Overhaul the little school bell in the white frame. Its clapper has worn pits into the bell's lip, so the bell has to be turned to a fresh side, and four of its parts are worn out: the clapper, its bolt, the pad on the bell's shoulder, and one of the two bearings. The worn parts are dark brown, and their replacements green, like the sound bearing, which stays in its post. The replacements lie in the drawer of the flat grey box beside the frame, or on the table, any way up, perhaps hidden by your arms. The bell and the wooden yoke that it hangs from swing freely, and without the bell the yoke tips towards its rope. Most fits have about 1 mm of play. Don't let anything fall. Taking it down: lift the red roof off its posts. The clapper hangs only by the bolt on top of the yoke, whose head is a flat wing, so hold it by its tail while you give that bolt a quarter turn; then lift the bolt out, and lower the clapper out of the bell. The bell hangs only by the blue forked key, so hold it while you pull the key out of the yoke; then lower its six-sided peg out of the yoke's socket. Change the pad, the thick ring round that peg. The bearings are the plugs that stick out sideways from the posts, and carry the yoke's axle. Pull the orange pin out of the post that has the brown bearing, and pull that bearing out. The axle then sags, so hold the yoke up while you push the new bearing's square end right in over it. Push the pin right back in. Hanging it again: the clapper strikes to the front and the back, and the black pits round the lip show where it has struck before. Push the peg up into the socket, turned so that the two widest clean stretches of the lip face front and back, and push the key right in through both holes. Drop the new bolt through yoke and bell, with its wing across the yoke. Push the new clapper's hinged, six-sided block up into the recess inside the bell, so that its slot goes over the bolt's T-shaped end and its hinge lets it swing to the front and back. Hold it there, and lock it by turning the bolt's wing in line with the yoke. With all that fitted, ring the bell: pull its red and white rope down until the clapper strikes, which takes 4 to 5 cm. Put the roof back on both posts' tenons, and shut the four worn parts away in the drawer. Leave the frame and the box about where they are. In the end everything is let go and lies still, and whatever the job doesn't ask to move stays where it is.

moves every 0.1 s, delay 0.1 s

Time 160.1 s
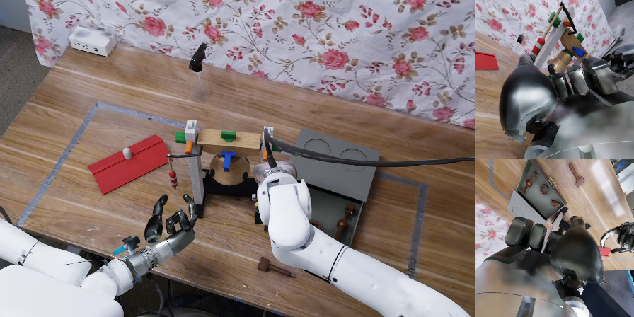C556 R513766398488599494476491403030e570696299 L460780411496483598600500504038e351739376

R501566485501504502500 L501494502
R502566485501504501500 L501494501
R502565485500504499500 L501494501
R502565484500503498500 L501495501
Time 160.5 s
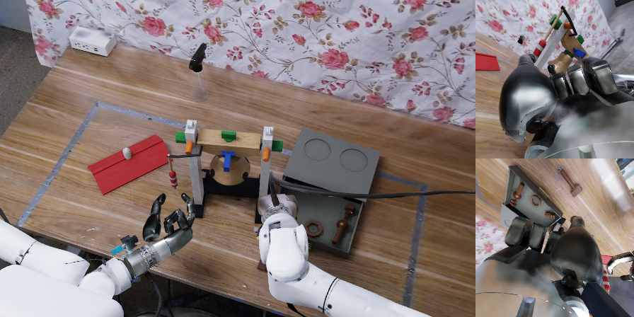C556 R515791393485599498470494405030e570707296 L459780411496482598600500504038e350739376

R501556487500502498500 L501496502
R501548487499502498500 L500497501
R501532493 L500498501e496501496
R500521496501501499500
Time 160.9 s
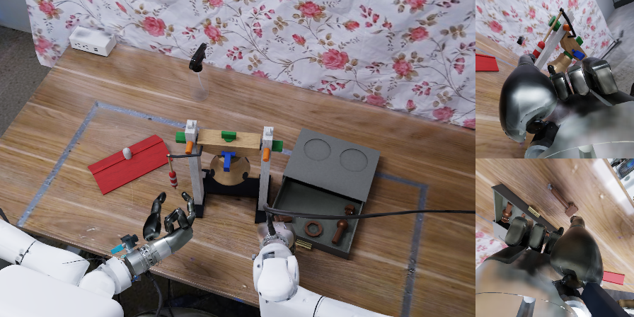C556 R515812388487599498467494406030e568716299 L460779411496482598600499504038e350738376

R501508501 L499502499
R500501502 L500502499
R500497505
R500496505
